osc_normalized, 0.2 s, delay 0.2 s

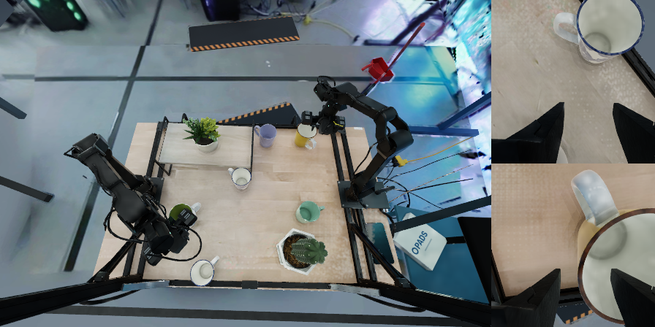R 290 -307 127, -1 7 -100, 11 99 6, 36. L -222 237 176, -30 -33 -90, -79 61 4, 36. Camera -253 20 932, 41 0 -91, 2 -100 0

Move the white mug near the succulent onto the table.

[-0.102, -0.019, 0.074, 0.005, -0.044, 0.004, 0.09, -0.168, -0.008, -0.052, -0.103, 0.034, -0.076, -0.05]
